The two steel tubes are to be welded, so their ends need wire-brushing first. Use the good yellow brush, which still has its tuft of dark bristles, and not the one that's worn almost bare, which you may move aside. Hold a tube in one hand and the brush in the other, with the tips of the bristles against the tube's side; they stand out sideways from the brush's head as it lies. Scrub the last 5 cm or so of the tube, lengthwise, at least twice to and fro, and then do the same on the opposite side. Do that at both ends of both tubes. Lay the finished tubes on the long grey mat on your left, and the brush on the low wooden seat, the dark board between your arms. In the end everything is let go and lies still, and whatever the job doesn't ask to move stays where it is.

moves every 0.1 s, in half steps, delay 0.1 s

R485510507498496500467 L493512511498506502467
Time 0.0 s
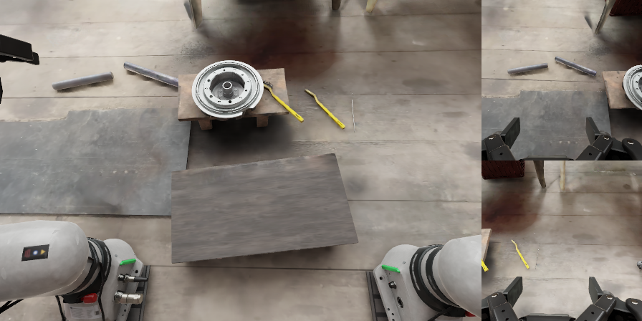C567 R615592336502585552600499497089e597549184 L389594343500586551600500500089e407547193

R469520511496494498467 L484522522496512504467
R443534522492490497470 L471540545493520505470
R431542527490488497481 L466548557491526507479
R412556535486484497490 L456564572489534507488
R399562540484482496500 L448570579487540509500
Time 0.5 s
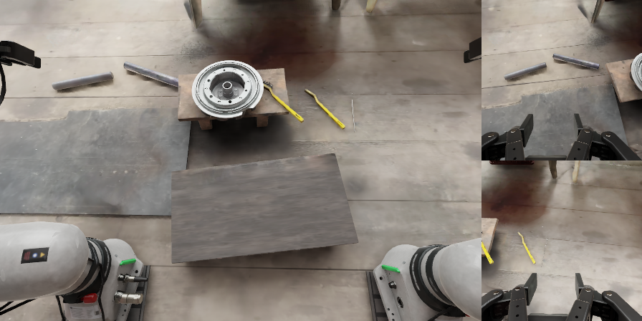C567 R603600340500589546600497506056e600544190 L383603352504589546598505483058e402537205

R391566543484480496500 L443576585487540511500
R395562545484480496500 L445574585487540511500
R397564544484482496500 L447572585487540511500
R393564543484482496500 L443574585487540509500
R393564541484480496500 L445574587487540509500
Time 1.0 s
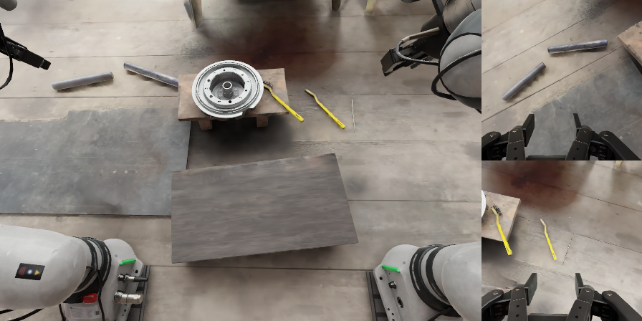C567 R576618350497595532597495525056e602527215 L368623372509595531584510447056e392523242

R395562541484480494500 L445574585487540509500
R395562543484480494500 L445574585487540511500
R393564543484482496500 L447574585487540511500
R397566544484482496500 L447576583487540509500
R397564544484480494500 L445574583487540509500
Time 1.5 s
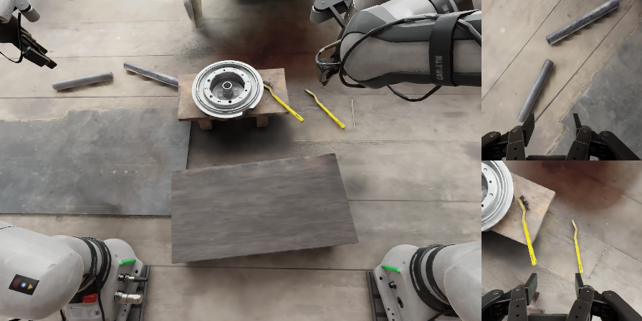C567 R548635360496598517590496544056e594521249 L354644393507598516558509419056e398527285

R408556539484480494500 L448564575487540509500
R416550535484480494500 L457556568485538508500
R437538528486482495500 L466544555487534507500
R445532522488486495500 L469538545489530507500
R462520516492490497500 L479526530493520505500
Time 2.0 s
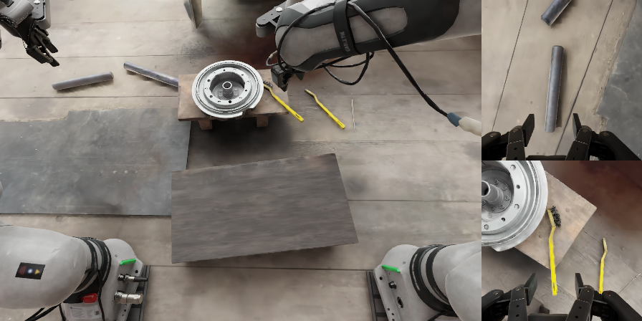C567 R527649368499600504580499559056e584527275 L343660410502600502526502403056e398545312

R473514511494494499500 L486516521496514504500
R489506505 L495506510498508502500
R496502502
hold
hold
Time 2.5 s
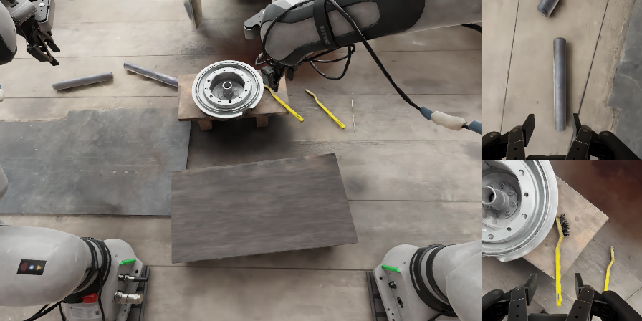C567 R522652370500600500578500562056e581530281 L341663414500600500518500402056e397551317

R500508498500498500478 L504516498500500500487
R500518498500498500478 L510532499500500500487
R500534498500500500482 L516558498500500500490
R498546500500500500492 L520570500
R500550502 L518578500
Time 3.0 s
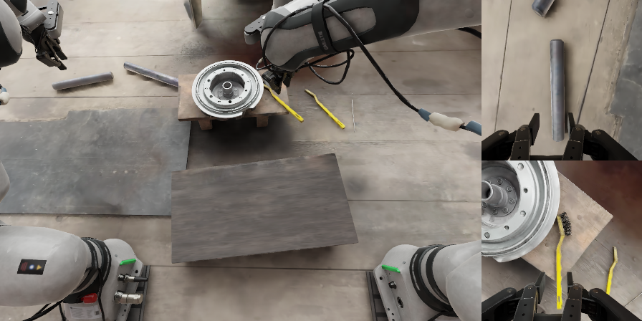C567 R522656369500600499578501563034e580531283 L343671413500600499517499401043e397553318

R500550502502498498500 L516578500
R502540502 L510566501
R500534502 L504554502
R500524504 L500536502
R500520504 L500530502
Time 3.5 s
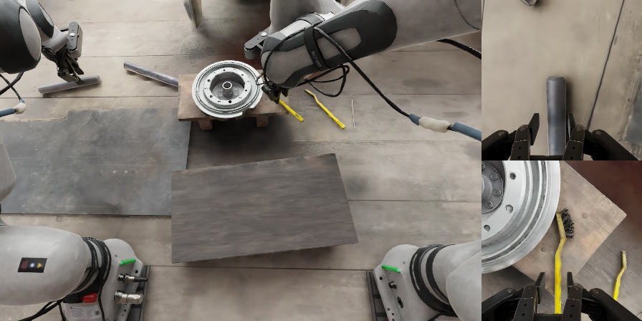C567 R522667369500600500577500564034e578534288 L346688413500600499518499402044e397560323

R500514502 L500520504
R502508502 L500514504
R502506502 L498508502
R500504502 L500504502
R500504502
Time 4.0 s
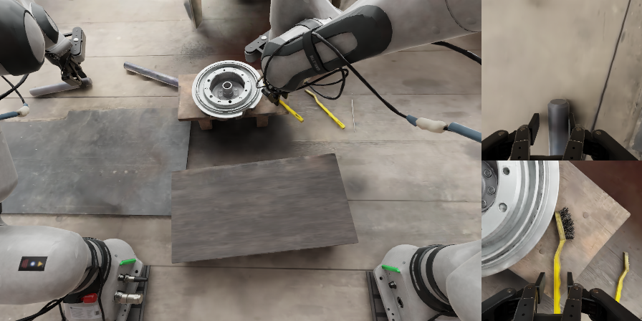C567 R522669369500600500577500564034e578535289 L346692413500600499518499402044e396562324

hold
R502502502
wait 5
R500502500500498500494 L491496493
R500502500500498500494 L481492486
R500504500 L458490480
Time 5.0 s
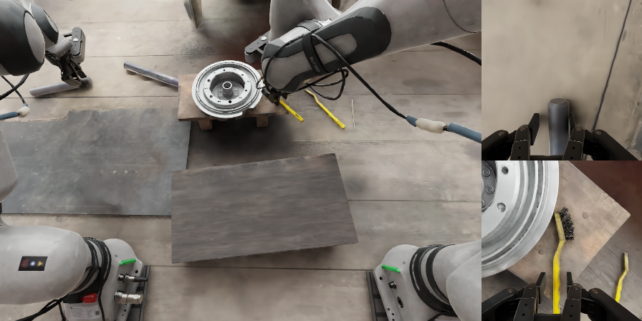C567 R522670369500600500577500564028e578535289 L344692412500600500517500402044e395562324

R500504500 L442490476
R500504500 L434498479500498500500
R500504500 L439502484
R500504500 L458506494
L470508495
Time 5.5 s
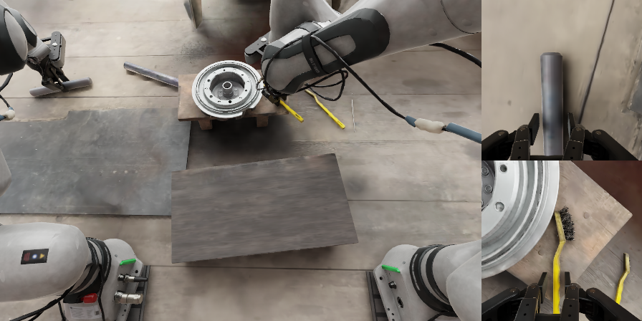C567 R522670369500600500577500564028e577535289 L329691408500600500519500402044e389562323

L486506497
R500502502 L492502497
hold
hold
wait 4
R498500502500500500492 L500500500500498500490
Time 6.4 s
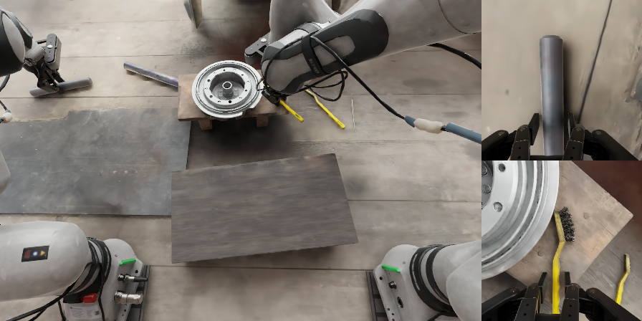C567 R522671369500600500577500564028e577536290 L327692407500600500518500402044e387564324

R496502504500500500492 L500500500500498500490
R498502504500500500474 L500500500500500500460
R500502502500500500481 L500500500500500500467
R500500500500500500484 L500500500500500500469
R500500498498500500492 L500500500500500500471
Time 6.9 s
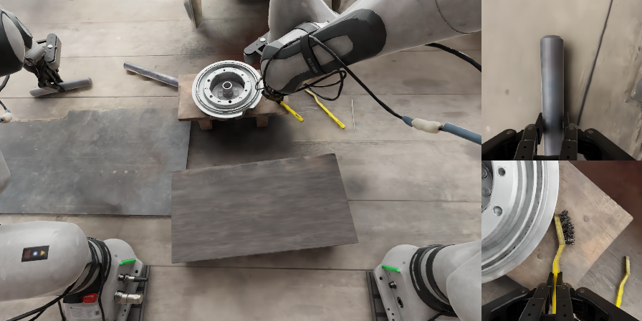C567 R521671370500600500576500564008e577536290 L327692407500600500519500402029e387564324

R500500498498500500492 L500500500500500500471
R500500498500500500492 L500500500500500500471
hold
hold
hold
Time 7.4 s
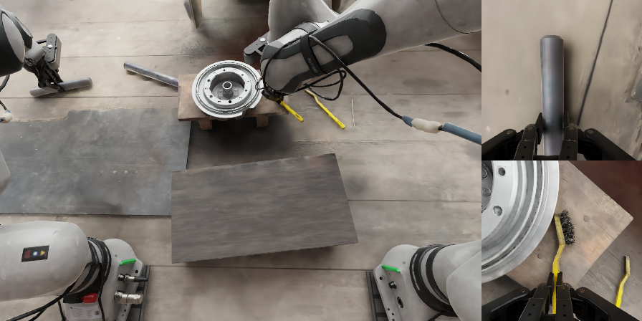C567 R521671370500600500576500565008e577536290 L327692407500600500519500402029e387563323

hold
R506494501 L500480500
R514486501 L500460500
R521472506 L500424498
R525462507 L503406494
R520448502 L517384488498500498490
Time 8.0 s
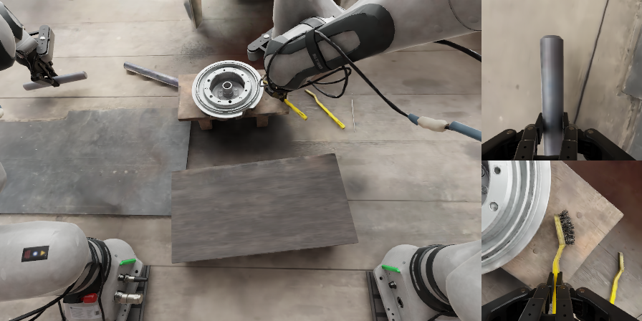C567 R525668371500600500577499564008e579534288 L327682408500600500519500402029e387558320

R514438497 L532374483499500494490
R508430497500498504492 L553374473499502490490
R508432497499496508492 L568384465497502486490
R510436497501494512492 L591404457498504482490
R508434497501492514492 L601414456500504480490
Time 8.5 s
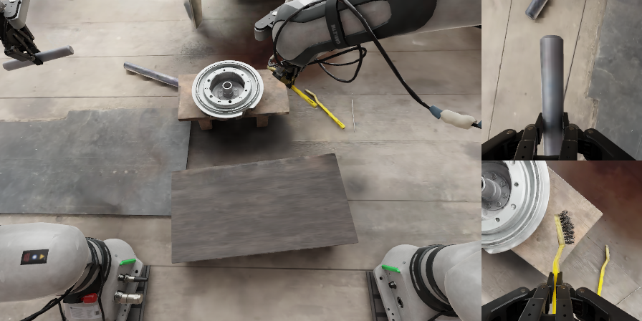C567 R528652371497600500575502566008e583529279 L339651403510600499517498401029e391541306

R505434490502490516492 L610430451500504480490
R505434486502488520492 L616438448500504478490
R506438479504488521492 L620446448500504478490
R505438474504488521492 L620450448500502478490
R501440468504488521492 L620454448502502478490
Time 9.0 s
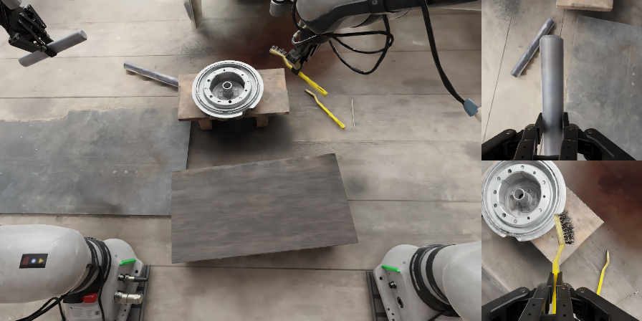C567 R529635367481598502567512573008e588523266 L368633390529596498512494401029e395528287

R500444464504488523492 L622452448502504478490
R504446460506488523492 L622452446502504478490
R502448458506488521492 L622450446500502478490
R499450454508488521492 L622452448500502478490
R497452453508488521492 L620452448502502478490
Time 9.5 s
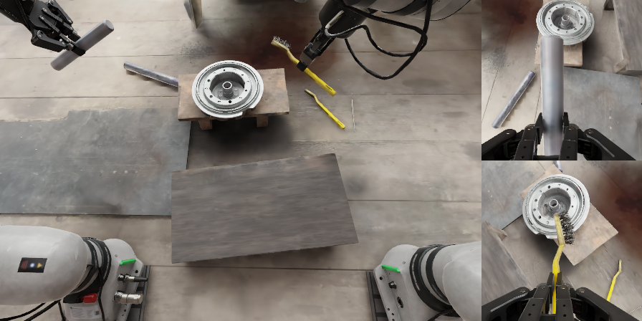C567 R529621358462593503556520580008e593521249 L400620377547588498507493400029e397522268

R497456449508490521492 L620450448502502478490
R499456450508490521492 L622452446502502476490
R497456447508488521492 L622452448502502476490
R497458447508488521492 L620452448502502478490
R497458447508490521492 L620450448502502478490
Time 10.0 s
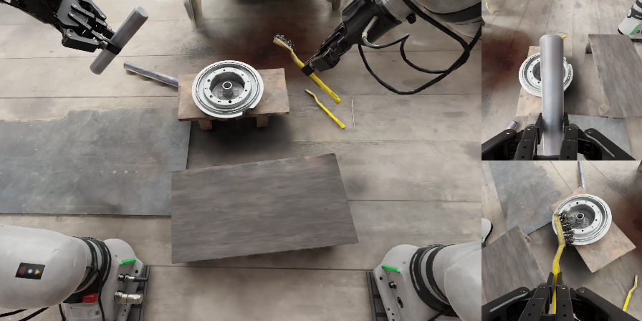C567 R529610345446584505544523587008e600522231 L431606364564577497503494400029e397521250

R497458447510490521492 L622450450502502478490
R495458447510490521492 L620454450502502476490
R493456447510492521492 L620454450502502478490
R487456452512492521492 L622456450502500476490
R480452456512492521492 L626462453504500478490
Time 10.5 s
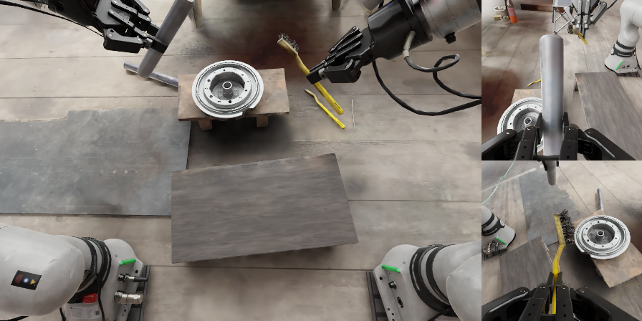C567 R527599331431572506532522592008e608527216 L463593351578563496498496400029e396522237

R467454468512492521492 L616484464504500478490
R456454481512490521492 L607498475502500478490
R452464497510492517492 L584514489502500478490
R455470505508494515493 L569522497504500482490
R463478512507498511492 L546520501501500486490
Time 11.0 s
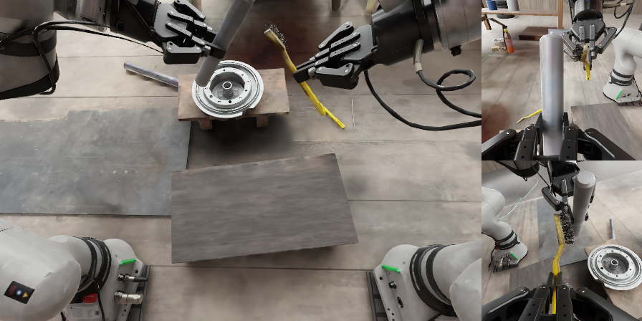C567 R517588325419558507521517596008e615531211 L491592343589546497497499400029e395522236

R467482511505498509492 L534514500501500490490
R477488508 L514504501
R483490506 L504500500
R493494505
R496496502
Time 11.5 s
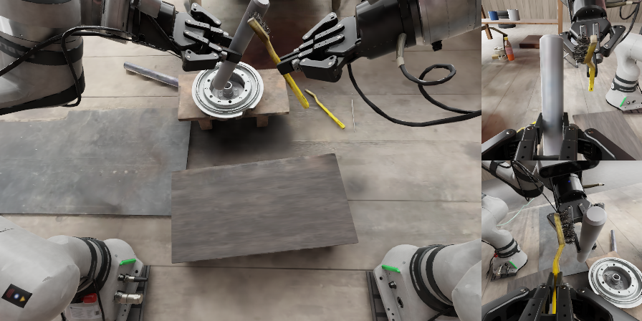C567 R512585327417555508519516597008e615529214 L495593343591542497496500400029e396522240

R498496502
R498496502
R498496502
R498496502
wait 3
R503498512500502502492
R506496523502504504492
R506498523
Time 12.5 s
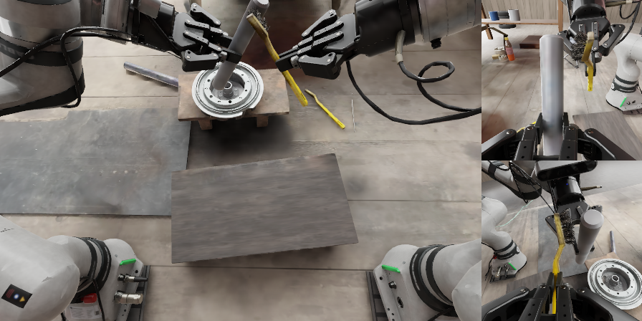C567 R512584328416554509520516597008e615529215 L495593343591542497497500400029e395522240

R503500514
R495510508
R491520505
R483538504
R479548504
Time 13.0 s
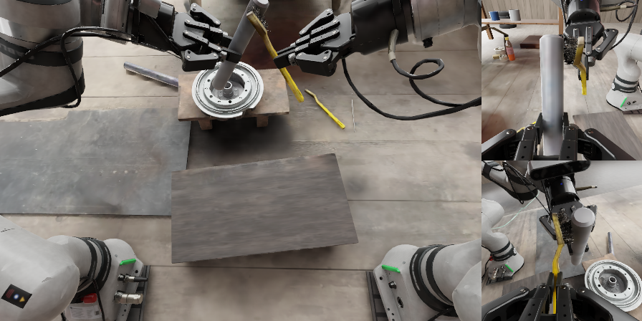C567 R510588331416553509520516597008e614527219 L495593343591542497497500400029e395522240

R481542504
R487530505
R502500504
R510484503
R522460502
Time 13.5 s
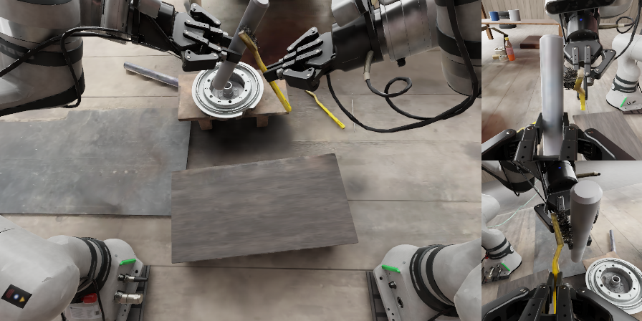C567 R507594331416553509520516597008e613526222 L495593343591542497497500400029e395522240

R528446503
R526454503
R520470504
R506500505
R498514504
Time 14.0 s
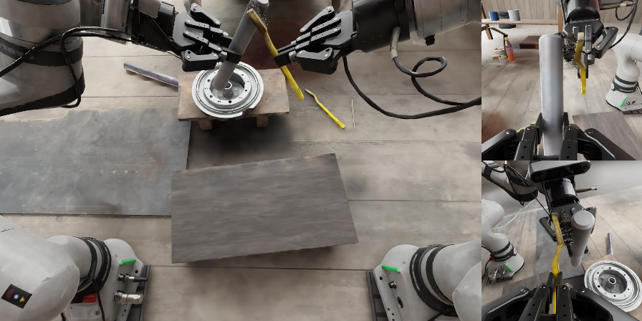C567 R511585331416553509520516597008e614527219 L495593343591542497497500400029e395522240

R487538505
R479552504
R481544504
R487528505
R502498504
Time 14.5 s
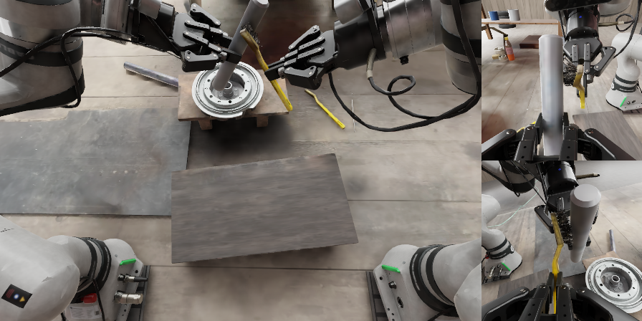C567 R508594331416553509520516597008e613526222 L495593343591542497497500400029e395522240

R510484503
R522460504
R528448503
R528454505
R520470504
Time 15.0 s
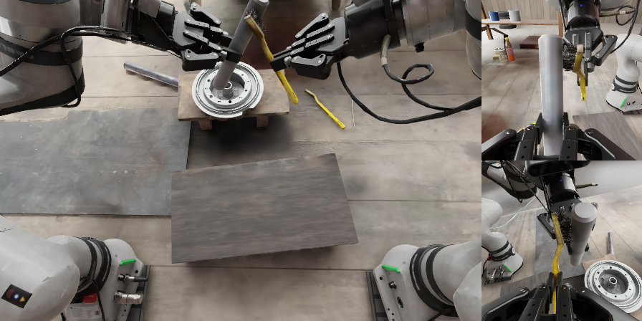C567 R510587331415553509520515597008e614527219 L495593343591542497497500400029e395522240

R506498505
R498514504
R488538503
R479552504
R481544504
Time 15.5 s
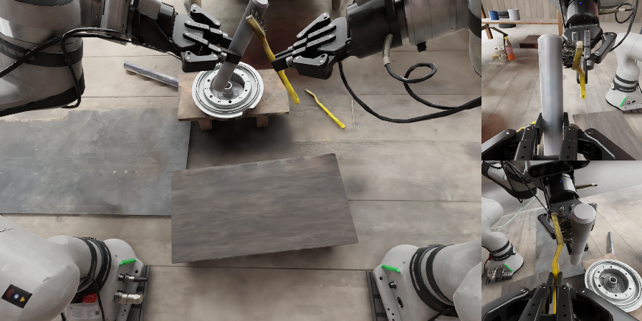C567 R510590331416553509520516597008e614527220 L495594343591542497497500400029e395522240

R487528505
R502500504
R510484503
R520460504
R528446505
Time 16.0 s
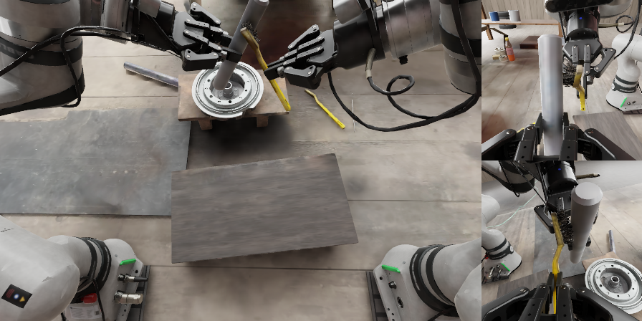C567 R508591331416553509520515597008e614526222 L495593343591542497497500400029e395522240

R528454505
R522470504
R512488497
R509494493
R505500490
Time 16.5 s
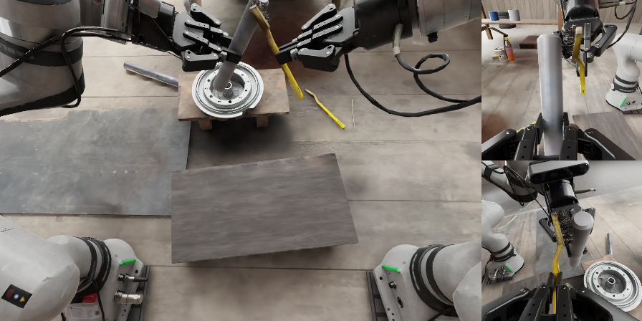C567 R512584331415553509520516597008e615528218 L495593343591542497496500400029e395522240

R503502488
R503500492 L500498504
R502500496
hold
hold
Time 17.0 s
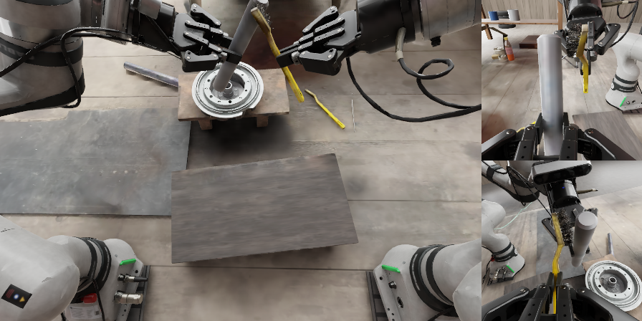C567 R512584329416553510521516597008e616528217 L495593343591542497497500400029e395522240

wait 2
R498520496
R493538489
R484568482500498498492
R478582480
R467598487500500498492
R458602494500500498492
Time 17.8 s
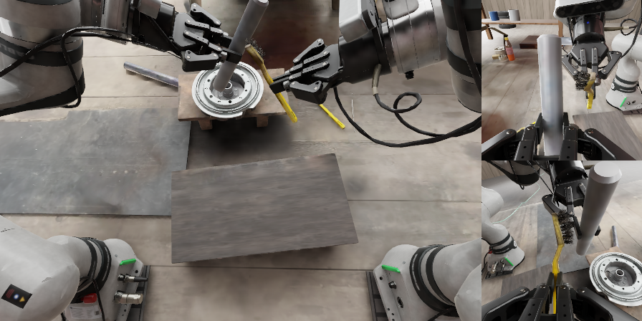C567 R509599326416554508520516597008e615527220 L495593343591542497497500400029e395522240

R453588503
R457570512500500498492
R464538520
R467522525
R475506526
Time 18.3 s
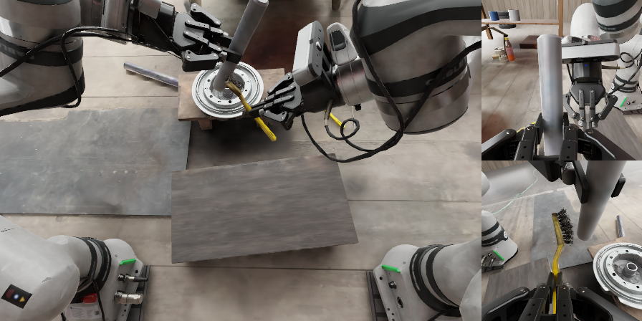C567 R499618327418556508520516597008e605521236 L495593343591542497497500400029e395522240

R484504518
R493502513
R495498512
R493508509
R489520509 L502500496
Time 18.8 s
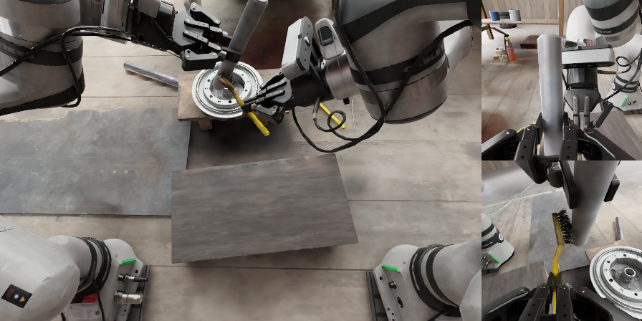C567 R496619331418556508520516597008e601521241 L495593344591542497497500400029e396522240

R481538508 L502500496
R477548508
R479542508
R485528508
R497498506
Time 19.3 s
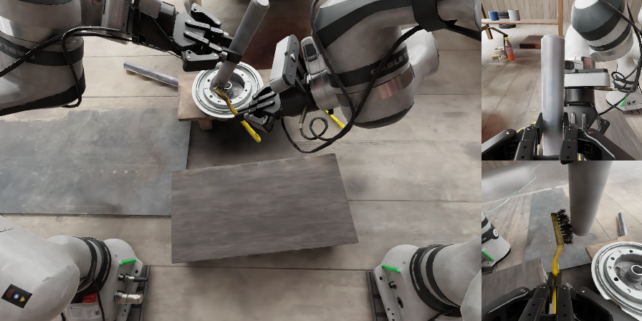C567 R492629331418556507519516597008e595520248 L495593343591542497497500400029e396522240

R508480505
R518456504
R526446503
R524454502
R520468502
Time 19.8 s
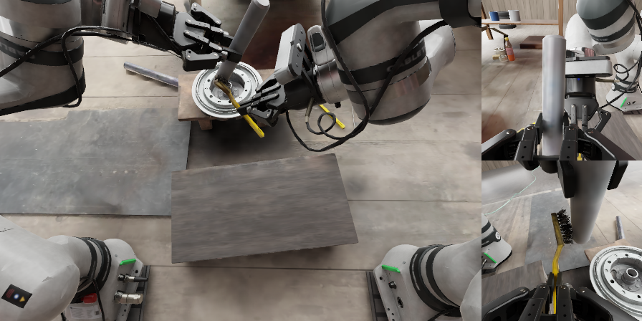C567 R495621331418556508520515597008e598520244 L495593343591542497497500400029e396522240

R504496504
R495514506
R483536506
R477550508
R477542508
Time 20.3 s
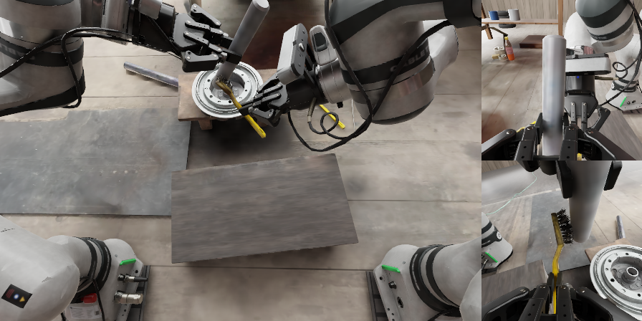C567 R494624331418556507519516597008e598520245 L495594343591542497497500400029e395522240

R485528507
R499496506
R508480505
R518458504
R526446503
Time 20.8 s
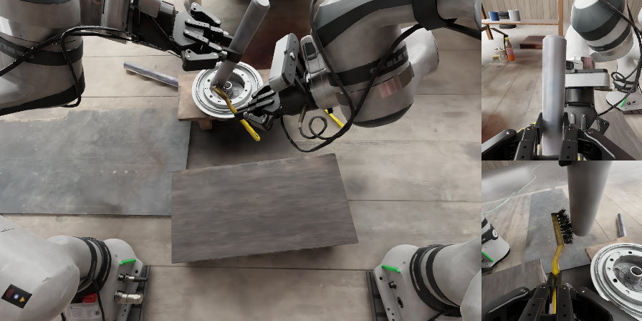C567 R492627332418556508520515597008e595520248 L495593343591542497497500400029e395522240

R524452502
R518466502
R504498504
R495514506
R485536508
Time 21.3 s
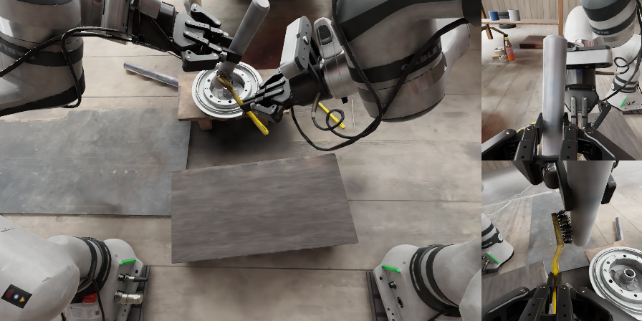C567 R496620331418556508520516597008e600521242 L495594343591542497497500400029e395522240

R477548508
R479542508
R483530506
R497498506
R508480505
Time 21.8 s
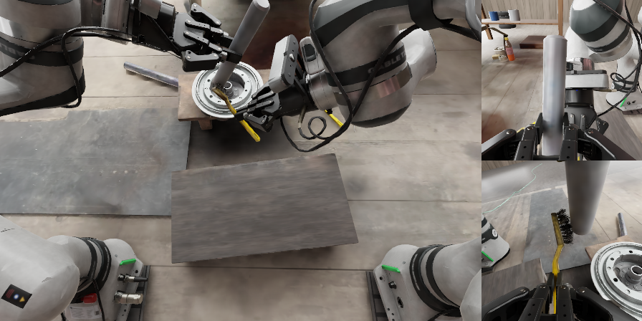C567 R492629332418556507520516597008e595520249 L495593343591542497497500400029e395522240

R518458504
R526446501
R524454500
R520466502
R510486497
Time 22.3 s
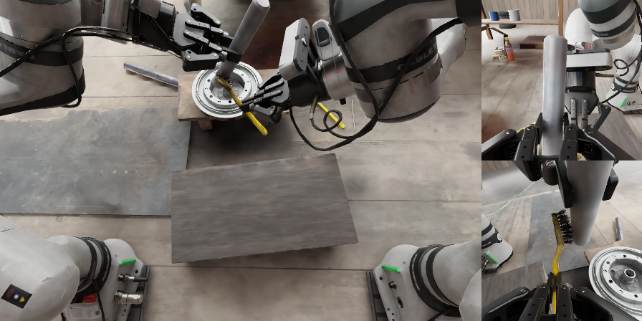C567 R496619331418556508520515597008e601521241 L495593343591542497497500400029e395522240

R509494491
R528508487
R544520486 L498498504
R558524486 L498496504486494501490
R556522486 L500498502472486501490
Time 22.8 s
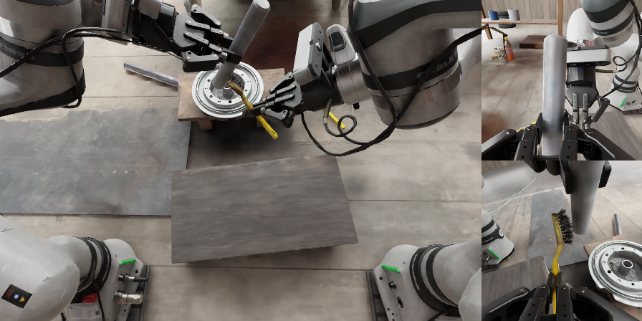C567 R503622329418556508521515597008e604521238 L495594343591542497497498400029e396522240

R543516488 L500498500453478503490
R529510491 L502500500439472504490
R511502495 L500498500423464502490
R504500498 L500498502411458503490
L500500502407456502490
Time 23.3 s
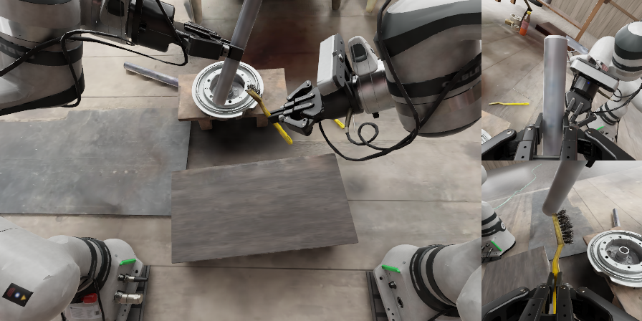C567 R511625327418556508520516597008e607522235 L495594343591542497523445419029e396522240

L504500500407458504490
R500500500 L502498500407458502490
L502498502407458502490
R498504500 L500498502407456504490
R498506500 L502500500407458504490
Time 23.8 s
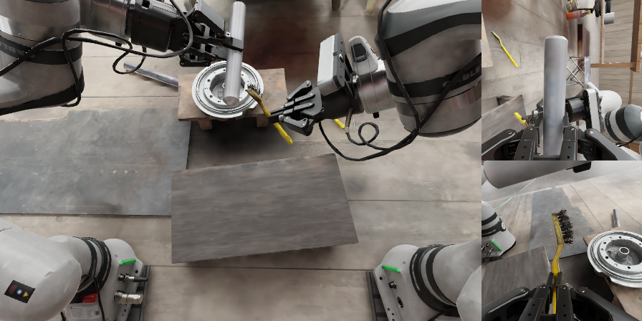C567 R511625327418556508520515597008e607522235 L495594343591542497542409504029e397522240

R496506500 L502498500407456504490
R496502502 L502498500407456502490
R496502500 L502498500407456502490
R496502500 L502498500407456502490
R474490501 L500496500419462504490
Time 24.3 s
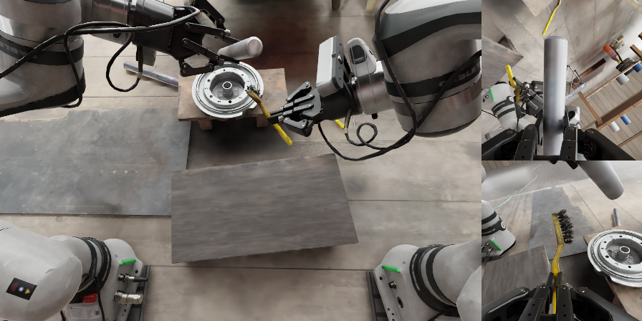C567 R510626327418556508520516597008e606521236 L495594342591542497524453585029e399522239

R453480505 L502496500433468503490
R439474508 L500496500452478501490
R441476508 L500498500468486501490
R455480505 L500498500484492500490
R468486503
